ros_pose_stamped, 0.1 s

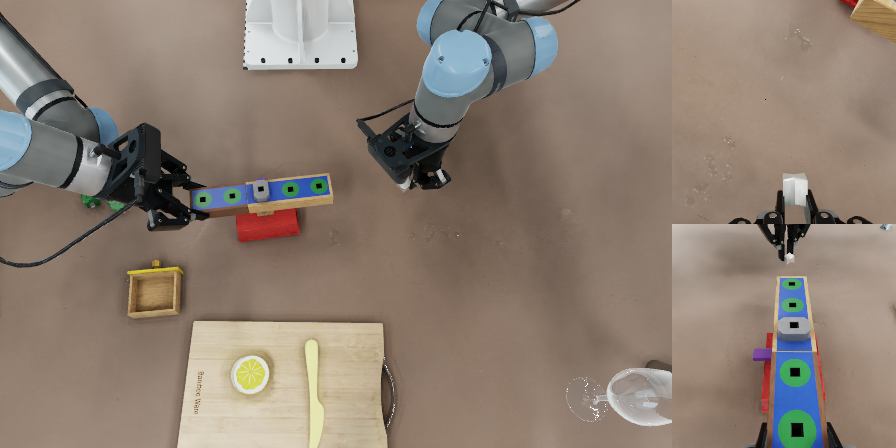R 499 -180 99, -7 64 -76, 99 11 0, 49. L 448 196 72, 0 0 -100, -83 -56 0, 20. Camera 848 10 803, -39 5 -92, 5 100 4
right_pose: {position: {x: 0.4992, y: -0.1800, z: 0.0987}, orientation: {x: -0.628, y: -0.698, z: -0.228, w: 0.257}}
right_gripper: {position: 0.0491}
left_pose: {position: {x: 0.4483, y: 0.1961, z: 0.0724}, orientation: {x: 0.883, y: -0.469, z: 0.000, w: 0.002}}
left_gripper: {position: 0.0200}

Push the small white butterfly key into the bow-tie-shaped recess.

right_pose: {position: {x: 0.4993, y: -0.1802, z: 0.0988}, orientation: {x: -0.628, y: -0.699, z: -0.228, w: 0.257}}
right_gripper: {position: 0.0082}
left_pose: {position: {x: 0.4483, y: 0.1980, z: 0.0959}, orientation: {x: 0.883, y: -0.469, z: -0.001, w: 0.002}}
left_gripper: {position: 0.0000}
